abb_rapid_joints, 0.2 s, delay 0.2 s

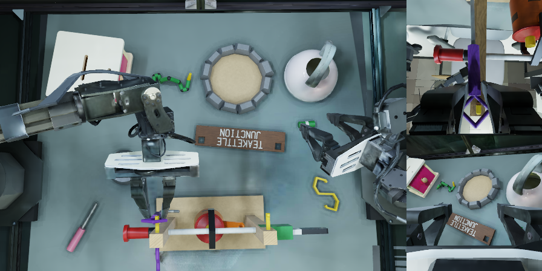R joints 13 -41 59 -60 60 121, 104 -222 200, 64 52 -57, 34 -85 -40, 62. L joints 19 15 4 -56 94 -68, -60 77 228, -86 -1 -51, 3 -100 -3, 15. Camera 2 -8 858, 12 0 -99, -1 -100 0
T_ROB_R: MoveAbsJ [13.4,-40.9,58.7,-60.4,59.6,121.4], vmax, fine, tool0;
T_ROB_R: g_MoveTo 62.0;
T_ROB_L: MoveAbsJ [18.7,15.0,4.1,-55.6,93.9,-67.9], vmax, fine, tool0;
T_ROB_L: g_MoveTo 15.0;

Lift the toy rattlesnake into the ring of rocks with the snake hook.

T_ROB_L: MoveAbsJ [25.1,13.7,4.4,-55.3,93.7,-68.2], vmax, fine, tool0;
T_ROB_L: g_MoveTo 0.0;
